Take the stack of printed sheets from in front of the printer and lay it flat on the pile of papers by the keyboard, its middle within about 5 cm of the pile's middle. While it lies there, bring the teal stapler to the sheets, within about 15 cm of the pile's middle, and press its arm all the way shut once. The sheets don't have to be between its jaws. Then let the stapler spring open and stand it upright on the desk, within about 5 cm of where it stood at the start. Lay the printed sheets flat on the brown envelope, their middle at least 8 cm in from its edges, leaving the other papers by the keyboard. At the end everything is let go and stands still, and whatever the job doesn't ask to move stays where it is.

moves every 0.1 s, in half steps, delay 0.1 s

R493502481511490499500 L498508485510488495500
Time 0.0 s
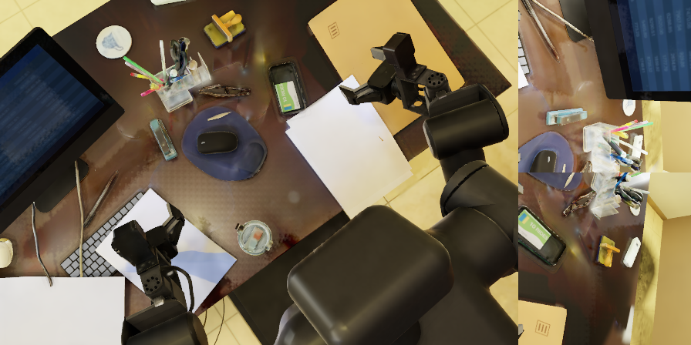C580 R550715345437558552564501577107e615706247 L438716264462558572588500547107e495709162

R486504461521480497500 L497516468519476490500
R487516445521476495500 L499532453520470486500
R486514447524476494500e571442445 L499532451520470486500e584450439
R486516447524476494493e577434459 L499532451520470486493e568446442
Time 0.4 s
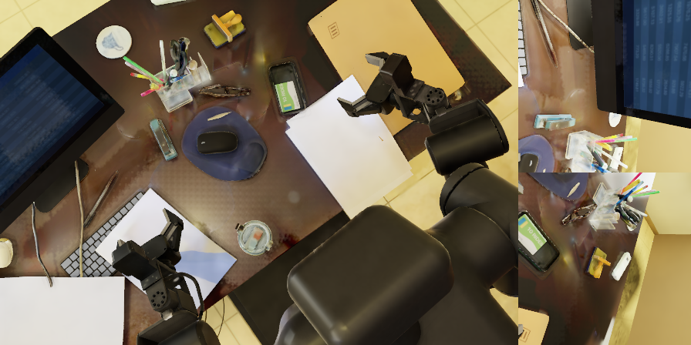C580 R547713339431550552553487584107e622701237 L437717259454550573579487559107e510704156

R488520444522474493493 L499534451519472485493
R488520444521474495492 L500534455520472486493
R487518445521476495500 L502530456520472486500e533452457
R486516447521476495500e552446501 L503534454520472486500e519456458
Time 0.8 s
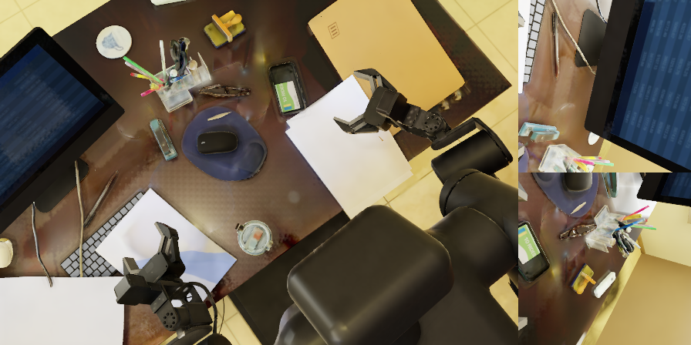C580 R544715329423543547536469588099e633689231 L436721250442542570564470571100e522695147

R484514446522474496500e553448513 L502532456520474486500
R486516444522474493500 L503532457522474485495
R486516447522476493500 L500528457523472486495e510476482
R484512448522474496493 L502530459520472486493e503480481
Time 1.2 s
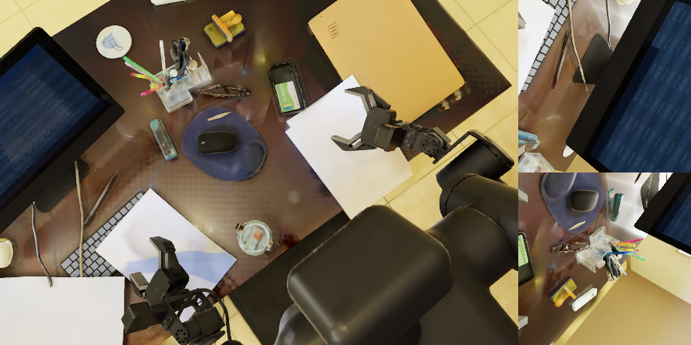C580 R540716319417538541520452586098e641681231 L435725242432535564546452575097e527688142

R486512450524474497493 L503530460520472486500
R486512450525476496493 L503526460522472487495
R484512448524476494500 L502528459523472486500e501494496
R484510448522474496500 L501528460523472486500e494498495
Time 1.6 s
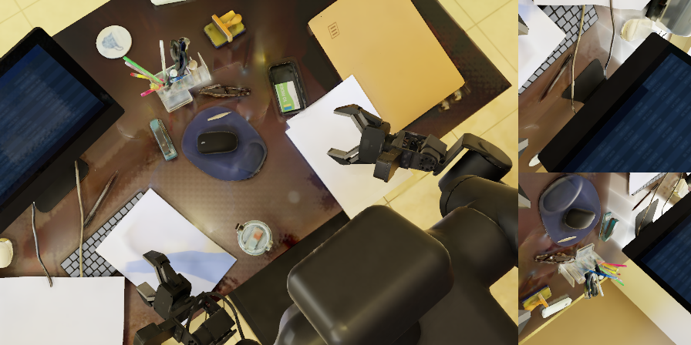C580 R537718309411534532503436577090e644678233 L434730233422532555525436573090e529686141

R485510451522474496500 L502526462522474487500
R485510451522476496495 L502526462522474487495
R483508450524476497495 L499524459522472487495e496506502
R484508448525474496493 L499524462522472487494e490508502
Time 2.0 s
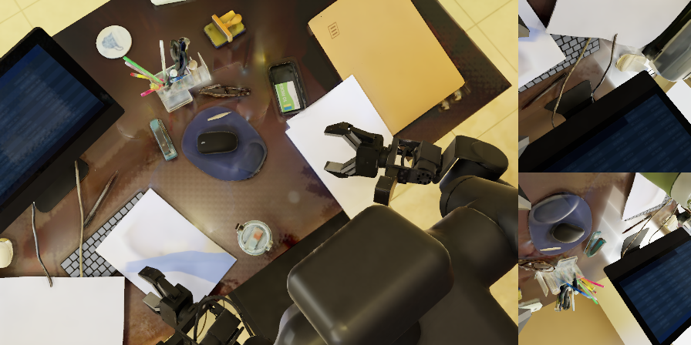C580 R533719299407531521489424564087e646676237 L433734224415531543505423564087e530686142

R485508451525474496500 L501522466523472489500
R485506451524476497495 L501522466523472489500
R482506451524476497500 L498522463523472489500e492512506
R482506451524474497500 L498520463523472489495e487512502
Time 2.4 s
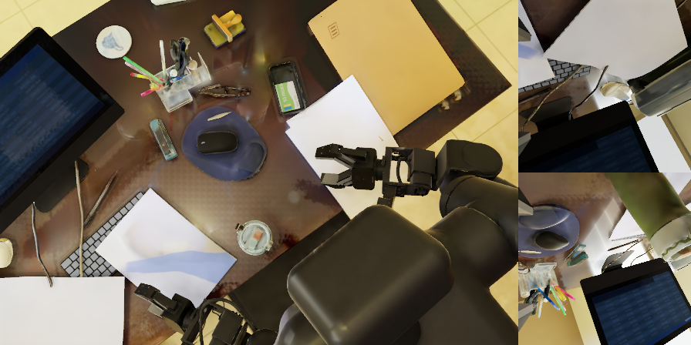C580 R530721288406532509475413543080e647676240 L433739215410532528484413547082e529687143

R482502451525474499500 L498520466523474489495
R482502451525474499500 L498520466523474489494
R482502449524474497500 L496520462523470489500
R482502454524478497493 L497516465522474490500e486510501
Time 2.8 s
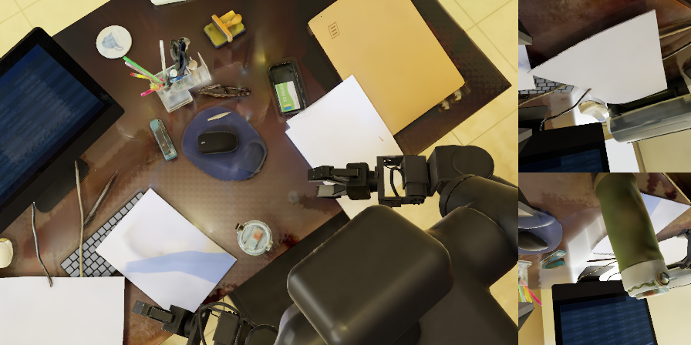C580 R527723279406533499467408524080e647677243 L433743208408536517470409530077e529689144

R484500461520480499493 L497512473518478492500e483508495
R487498467514484499495 L496508480514484494500
R492498482508490500500 L498504493508492497500
R493498483507492501500 L498504487507492498495
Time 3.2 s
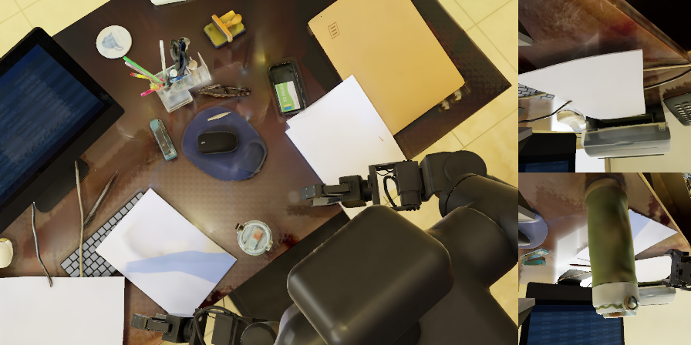C580 R525723272407536492464407508073e647678245 L432746203409539509462409514076e526690144

R495500485508492500500 L498506485508490497495e468508485
R493498483507492501500 L499506486508490497500e458508481
R494498486506492500500 L497502497507494498500
R494500486506492500500 L498504496505494497500
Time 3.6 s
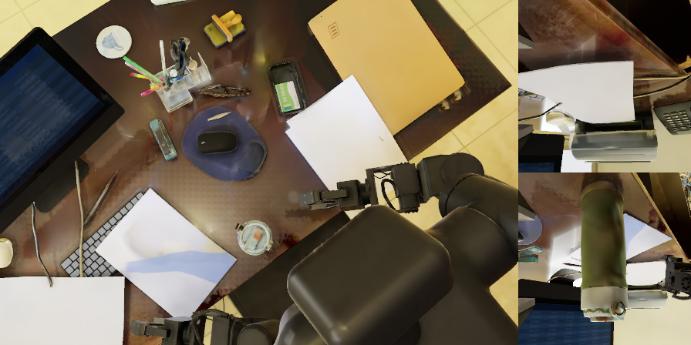C580 R524723269407536489463407501073e647679245 L432747200409541505459409507071e522691142

R496500486507494498500 L498502493504494498500e475504491
R496498486506494500500 L498502490506492500500e468504488
R497498489504494501500 L499500499504496498500
R498500493
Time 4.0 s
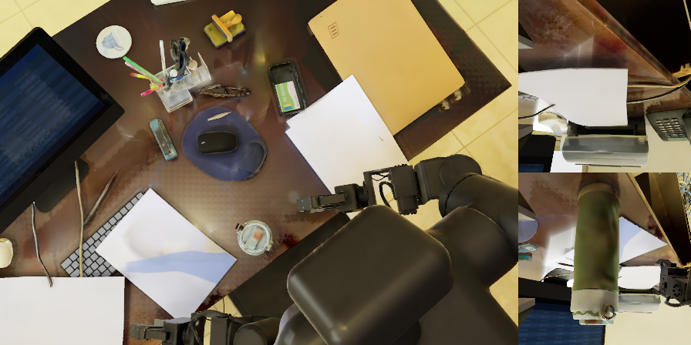C580 R523724267408537487463407496073e647679246 L432748198409542502458409502071e519692141

hold
hold
hold
L481516515502502513484
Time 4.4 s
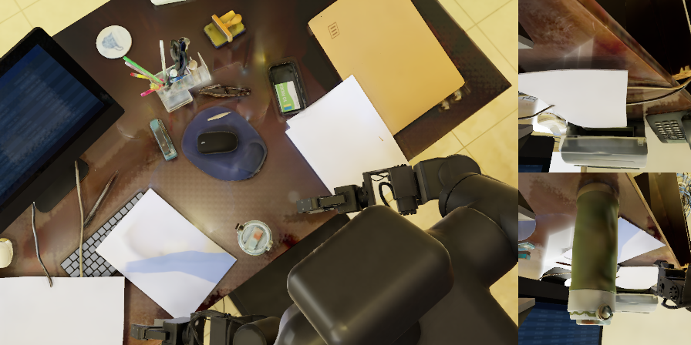C580 R523724267408537486463407495073e647679246 L432748198410543502457410501071e519693142

L465534530506502524484
L458546532504502525474
L455544532503500527482e461546543
L450538525503500521481e445542534
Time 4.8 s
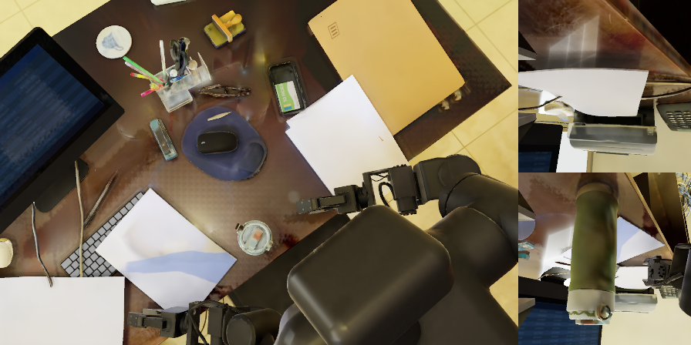C580 R523723267408537486463407495073e647679246 L425754204404527505473404499047e517698148

L442528526502502515490
L440516513500502508494
L437510505
L448506502e442510499
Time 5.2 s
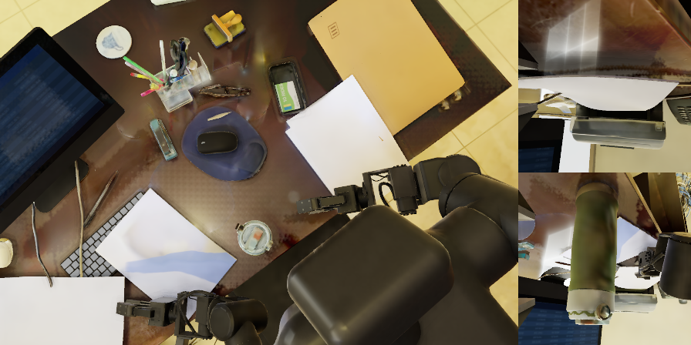C580 R523723267408537486463407495073e647679246 L415759208402518506482402498033e508704154

L462508501e447506496
L482506500499500499467
L496508499500498497468
L503508497500498497479
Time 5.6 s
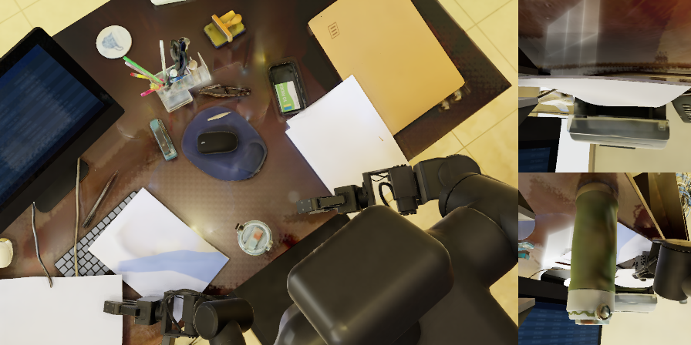C580 R523723267408537486463407495073e647679246 L408759209402517506483402498014e501705154

L503508497500500497495
L503508497
L503508497
L509498490499500507496
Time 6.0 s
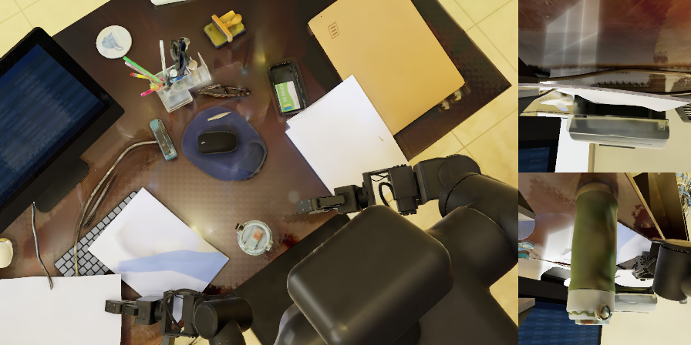C580 R523723267408537486463407495073e647679246 L408759209402517506483402498006e501705154

L514488481498500517496
L518480473498498520496
L517478472498498517496e503490481
L516466476498500520496e496486478
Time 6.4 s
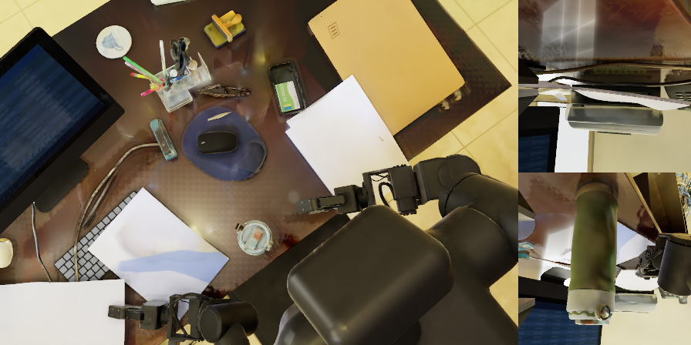C580 R523723267408537486463407495073e647679246 L411757205400508505492400498005e504704153

L514456481498502520496
L513446485500502521496
L508434488499500526496
L503456494499500516496
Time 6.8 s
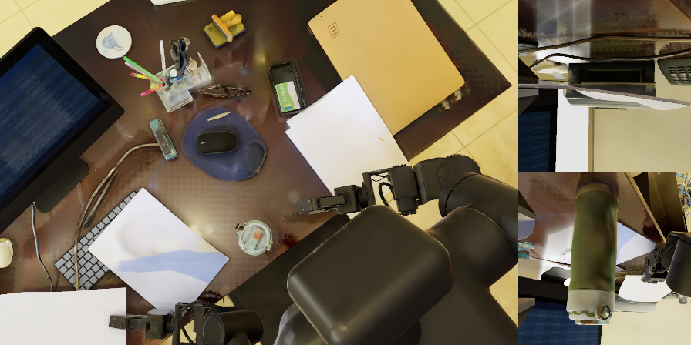C580 R523723267408537486463407495073e647679246 L414749201400494505506400499005e504702149

L500482497e491496492
L499492499e488498495
L499490504
L499490504
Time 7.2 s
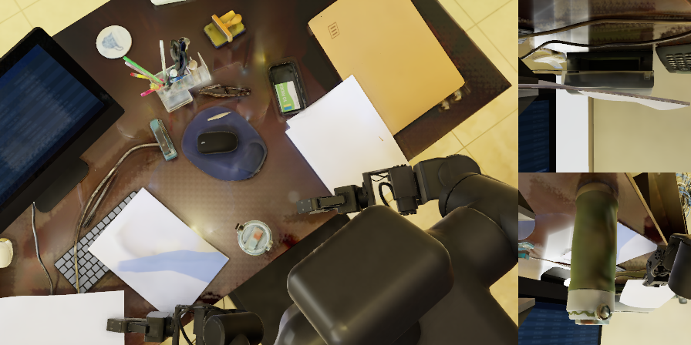C580 R523723267408537486463407495073e647679246 L414746200401491505509400499005e504701148

L497490503
L499494501
L499496501
hold
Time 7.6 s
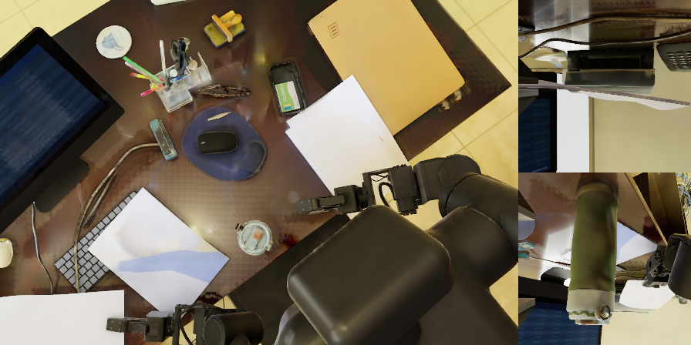C580 R523723267408537486463407495073e647679246 L414745200401490505510400499005e504701148

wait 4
L527498508501510499496
L553498515504518496496
L570504517504522493496
L569502519504522493496
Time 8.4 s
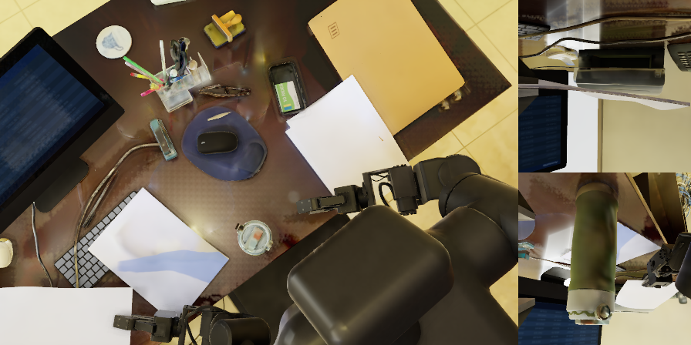C580 R523723267408537486463407495073e647679246 L422744204402491515508400496005e505698143

L569502519502522491496e499466459
L570502517504524493496e496466462
L570504517505524491496
L569506516504522490496
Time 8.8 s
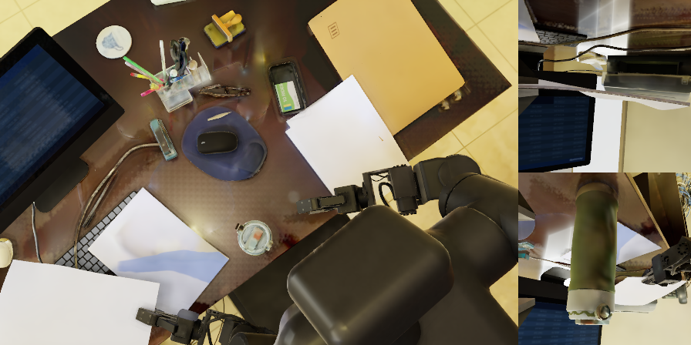C580 R523723267408537486463407495073e647679246 L433744207404494528504400492005e506692137

L569506519504524493496
L569508519504526493496
L569514516504526490496
L569514516504526490496
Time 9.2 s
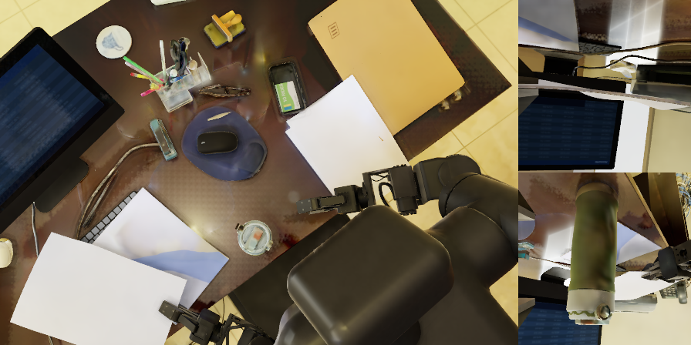C580 R523723267408537486463407495073e647679246 L446745212410497544497401489005e505687132

L570516517505528491496
L569518516505528491496
L569518516502528491496e498486490
L566516516504526493496e501490493
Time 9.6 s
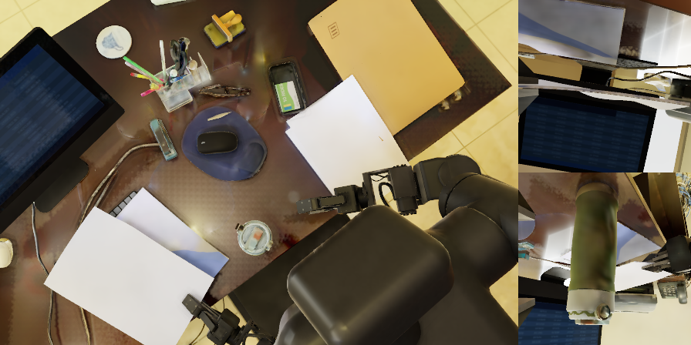C580 R523723267408537486463407495073e647679246 L460747216421500561490402486005e502684129

L541514505503514494496
L531520504501512493496
L530526508501512493496
L530528508501512493496
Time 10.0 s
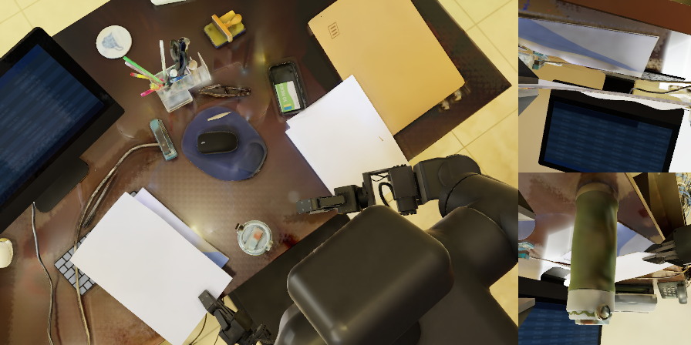C580 R523723267408537486463407495073e647679246 L468750218429502570484402486005e501683128

L517516505500508494496
L507516501
L504520501498500496496
L503520500497500495496
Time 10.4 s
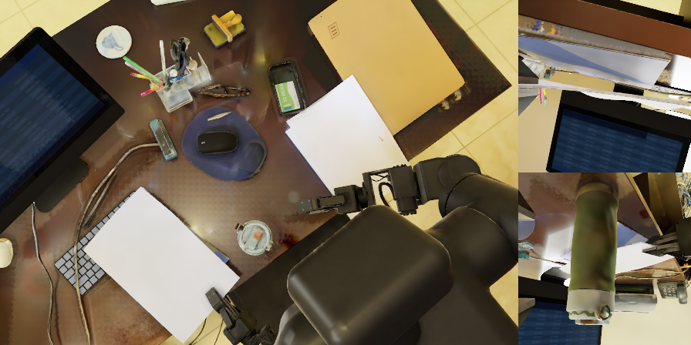C580 R523723267408537486463407495073e647679246 L471754218432504573481403487005e500684129

L504518501
L503516500498500496496
L501516501
L501514501498500496496
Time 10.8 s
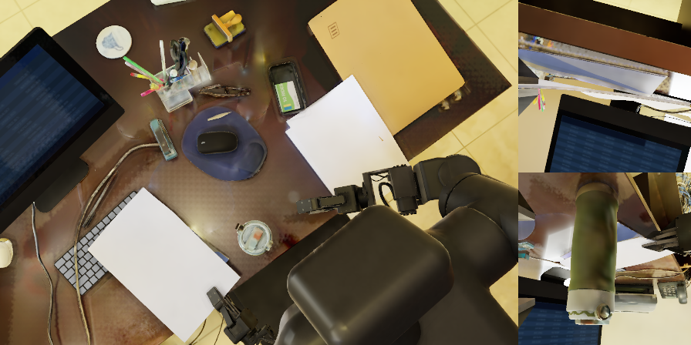C580 R523723267408537486463407495073e647679246 L472757219432506573478403489005e500685130

L503514500
L503508500
L503506500
L503504500
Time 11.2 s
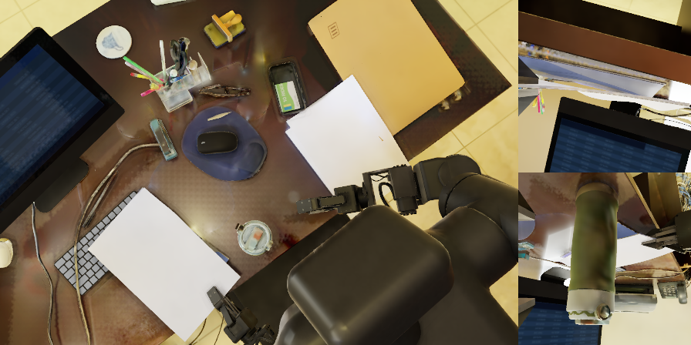C580 R523723267408537486463407495073e647679246 L471759219433507574478403489005e500686130

L503504500
L503504500
L503504500
L503504500
L503502500
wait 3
L501500499501498499518
L501500499501498499518
L500498500500500500515
